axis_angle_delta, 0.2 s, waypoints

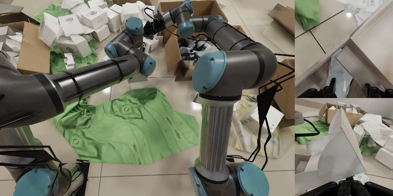R 784 19 223, 2 84 -55, 98 10 17, 0. L 628 48 126, 19 3 -98, 80 -58 13, 52. Camera 69 1 751, 46 -2 -89, -3 -100 1

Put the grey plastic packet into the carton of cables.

right position: 0.0 0.0 0.0; rotation: -0.97 0.01 -0.25 0.5
left position: -0.2 0.2 0.0; rotation: 0.47 0.87 -0.15 3.4; gripper: 5.3
